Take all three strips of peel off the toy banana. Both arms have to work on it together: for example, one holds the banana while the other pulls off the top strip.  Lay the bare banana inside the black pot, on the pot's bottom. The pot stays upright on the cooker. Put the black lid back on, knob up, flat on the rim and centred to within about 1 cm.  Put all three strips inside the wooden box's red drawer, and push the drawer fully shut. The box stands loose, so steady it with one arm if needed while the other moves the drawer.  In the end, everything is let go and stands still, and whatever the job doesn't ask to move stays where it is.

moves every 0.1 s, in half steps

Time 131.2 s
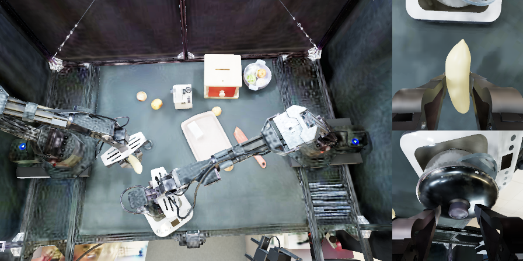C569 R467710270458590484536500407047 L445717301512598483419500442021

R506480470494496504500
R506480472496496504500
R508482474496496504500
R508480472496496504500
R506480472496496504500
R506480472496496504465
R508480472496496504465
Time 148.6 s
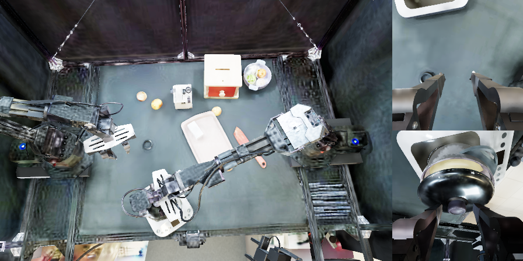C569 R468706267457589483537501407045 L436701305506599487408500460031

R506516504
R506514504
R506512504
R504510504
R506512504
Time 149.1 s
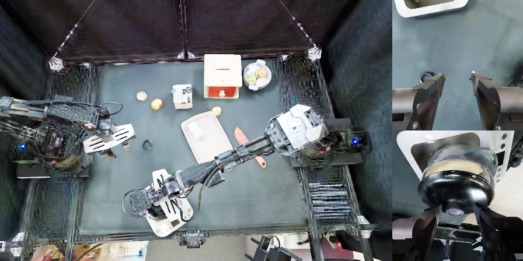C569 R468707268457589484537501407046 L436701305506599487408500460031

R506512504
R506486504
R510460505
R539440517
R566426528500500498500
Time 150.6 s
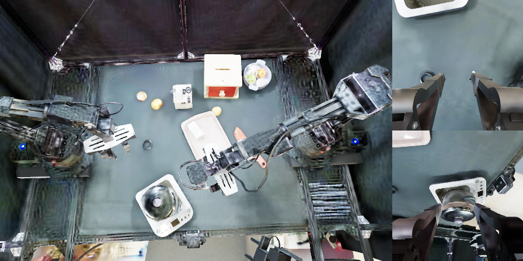C569 R506691284457589484537501407046 L436701305506599487408500460031

R508510503
R506510502
R506510502
R506510502
R506510502
R506510502
R506508500
R504506500
hold
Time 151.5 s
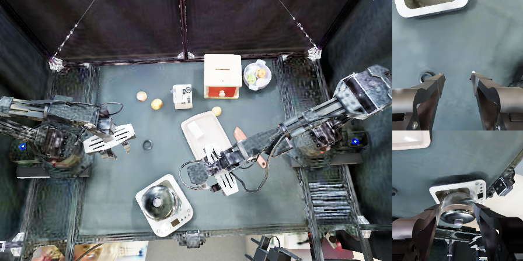C569 R507693284458589484537501407046 L436701305506599487408500460031

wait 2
R475506488502498496500
R447510477504498494500
R412516462505498490500
R391518457507498490500
R381520452507498492500
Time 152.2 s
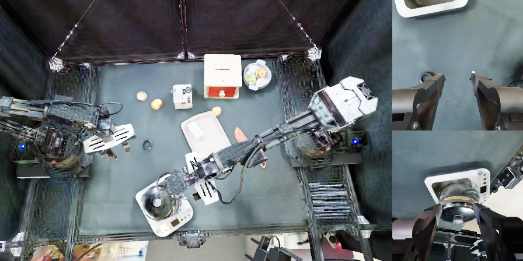C569 R492695277463592487538502407046 L436701305506599487408500460031

R381522452506500496500
R385522452
R393522455504500502500
R420528467
R445534478
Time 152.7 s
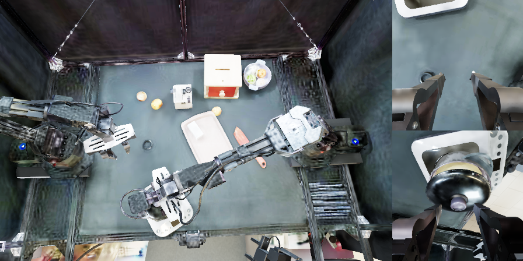C569 R470702269464593490538505408046 L436701305506599487408500460031

R469532488
R478522493
R488510495
R492498497
R494494498
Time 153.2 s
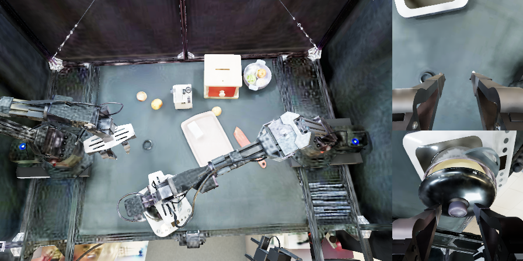C569 R468707268464593490538505408046 L436701305506599487408500460031

R494494500
R494494500
R494492498
R494492500
R494492500
R494492500
R496492500
R494492500
R496492500
R496492500
R496494500
R498494500
R498494502
R498494500
R498494500
R498494500
R498494500
R498494498
R498494500
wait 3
R498496502
R500494500
R500496500500500500466
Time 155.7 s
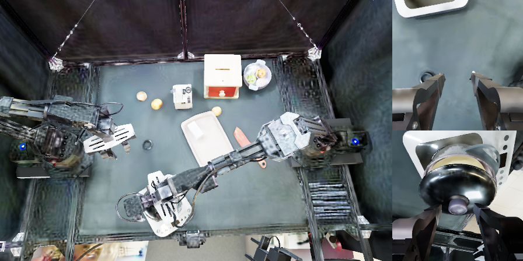C569 R467707267463592490538505408040 L436701305506599487408500460031

R500496500500500500466
R500496500500500500479
R500498498500500500487
R498498500500500500487
R498498500500500502487
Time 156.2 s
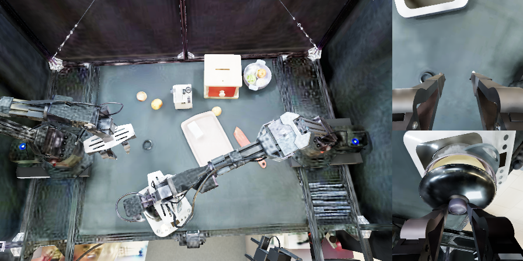C569 R467706267463592490538505408026 L436701305506599487408500460031

hold
hold
hold
R502502500
R504502502494500504490
R506502502489500509490
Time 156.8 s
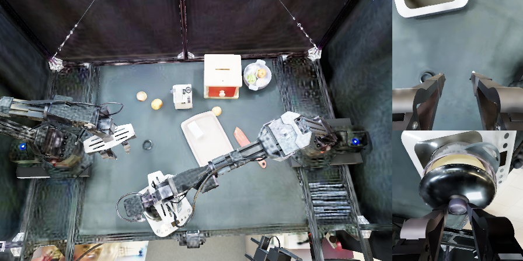C569 R467706267461591488538504408026 L436701305506599487408501460031

R506500504487500511490
R506498506489500511490
R503500508493500508490
R499498510
R499498510
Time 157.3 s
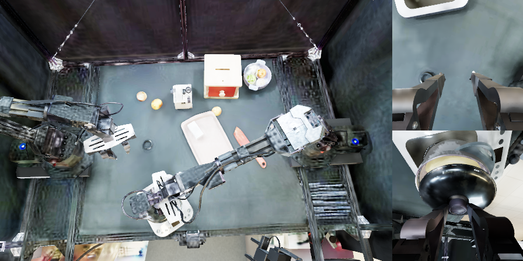C569 R468706266455588482538501408026 L436701305506599487408501460031

R499500510
R499498510
R501498510
R501498510
R499500510
R499498510
R499498510
R499498510
R499498510
R499498510
R499498510
R499498510
R499498510
R499498510
R499498508
R499500508
R499498508
R499498508
R499498508
R499500508
R499498508
R500500506
R500500506
R498498506
R500500504
R500500504
R500500506
R500502506
R500500506
R500506506
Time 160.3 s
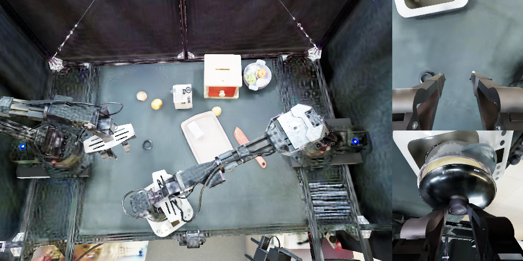C569 R468706267455588482538501408026 L436701305506599487408501460031

R500508506
R500508506
R500510506
R500510506
R500512504
R500512506
R500514506
R502514504
R502516506
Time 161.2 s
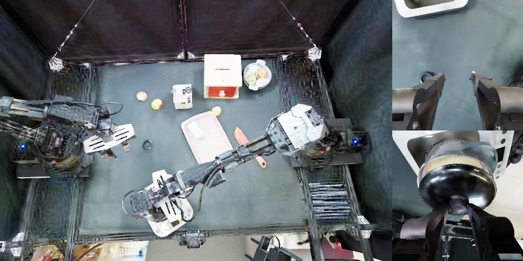C569 R468706267454587482538501408026 L436701305506599487408501460031

R502516504
R502516504
R502518506
R502518506
R502518504
R504518504
R502520506
R504520504
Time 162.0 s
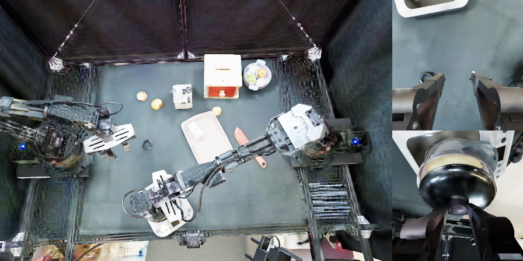C569 R467706266454587481538501408026 L436701305506599487408501460031

R504520504
R504518504
R504520506
R504520506
R500500500500500500490
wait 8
R502498502
R504494502
R508494505
R512494505
R508494503
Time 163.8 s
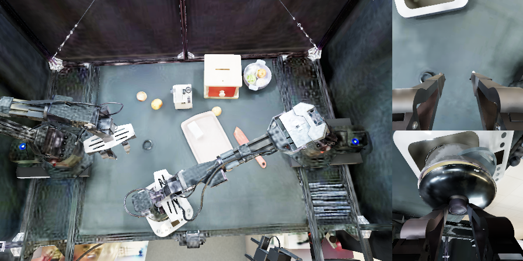C569 R469707267455587482538501408026 L436701305506599487408501460031

R502492500
R498486500
R496484500
R496484498
R496484498
R496484500
R498486500
R496484500
R496484498
R496484498
R496484498
R496484498
R496484498
R496484500
R496486498
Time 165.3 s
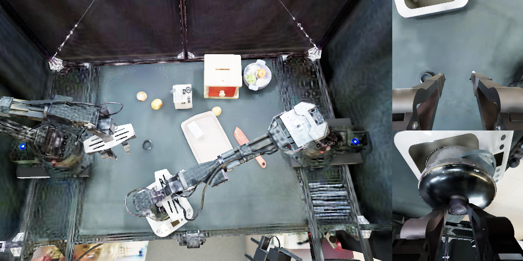C569 R469707267455587482538501408026 L436701305506599487408501460031

R496490502
R498492500
R498492500
R498494500
R496494500
R496494500
R498494500
R498494500
R496496500
R496496500
R498496500
R498500500
R498504500
R496508500
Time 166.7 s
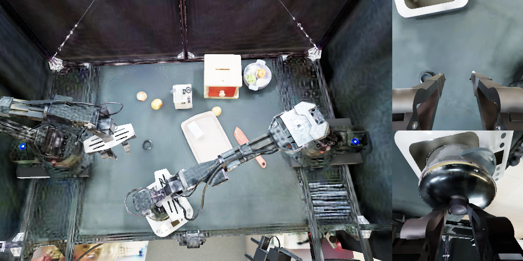C569 R469706267454587482538501407026 L436701305506599487408501460031

R498512500
R500516502
R502520502
R502518504
R502516504
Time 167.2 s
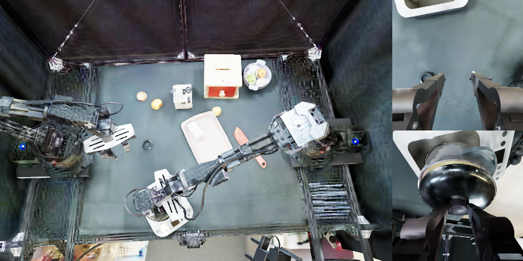C569 R469707267453586481538500407026 L436701305506599487408501460031

R502514504
R502514504
R502516502
R502512502
R502512502
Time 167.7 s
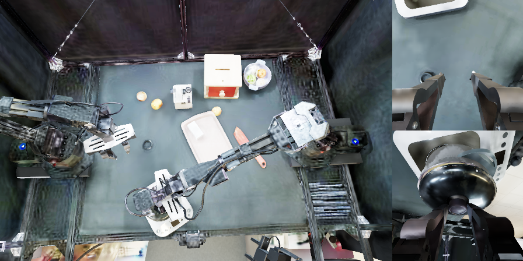C569 R469707267453586481538501408026 L436701305506599487408501460031

R500510502
R500510502
R500510502
R500510502
R500510502
R500510502
R500510502
R500510500
R500508500
R502508500
R502508500
R502508500
R502508500
R502508500
R502508500
R500500500
R500500500
R500498500
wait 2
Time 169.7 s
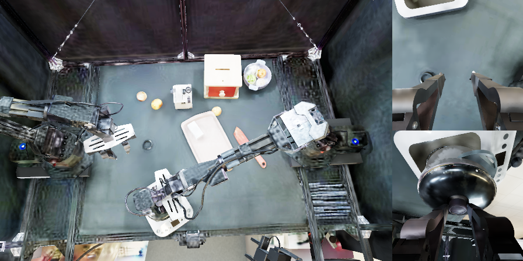C569 R469708268454587481538501408026 L436701305506599487408501460031

R500498500500500500521
R498498500500500500521
R498496500500500502515
R498494500
R498490500
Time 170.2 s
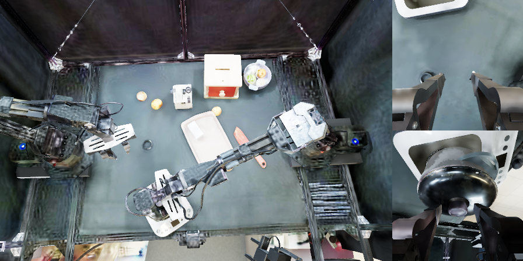C569 R469709268454587482538501408046 L436701305506599487408501460031

R500490498
R500490498
R500490500
R500490498
R502466498
R502440500
R531422510500500502500
R557406522498500502500
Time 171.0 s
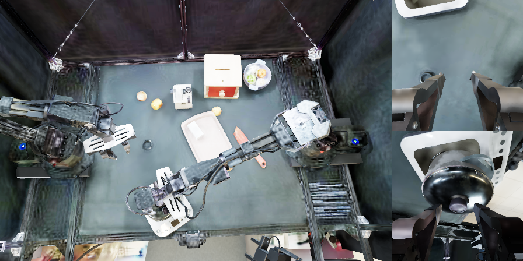C569 R472704269456588483538501408046 L436701305506599487408501460031

R594422538
R619446546
R631460553
R633466555
R611474545498500506500
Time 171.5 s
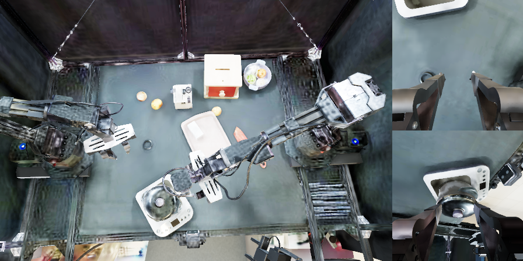C569 R498694280455588482538501408046 L436701305506599487408501460031

R588480536498500506500
R551488521
R521494509
R506498502
hold
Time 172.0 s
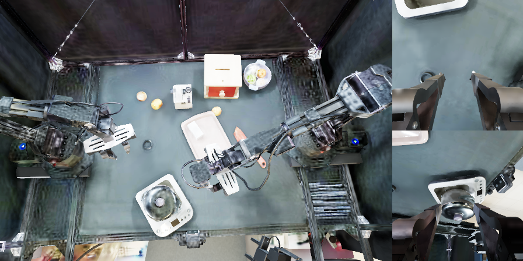C569 R507693284454587481538501408046 L436701305506599487408501460031

hold
hold
hold
hold
hold
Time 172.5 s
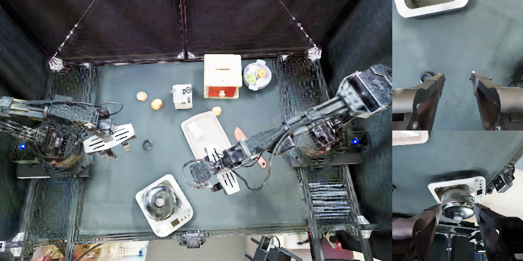C569 R507692284454587481538501408046 L436701305506599487408501460031

hold
hold
hold
hold
hold
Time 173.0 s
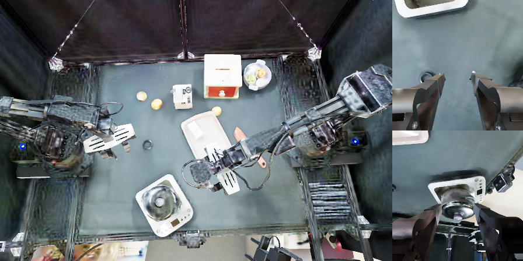C569 R507692284454587481538501408046 L436701305506599487408501460031

hold
hold
hold
